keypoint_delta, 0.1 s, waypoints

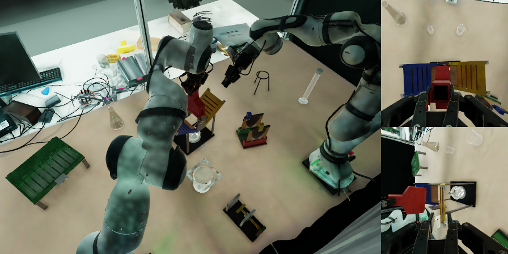R 178 862 928, -63 57 -52, 44 82 37, 29. L 9 782 792, -7 99 9, 78 0 62, 37. Camera 1154, 0 80 60, 100 0 0

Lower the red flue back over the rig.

R500500501498496497502504500 L502511501465500480524500525
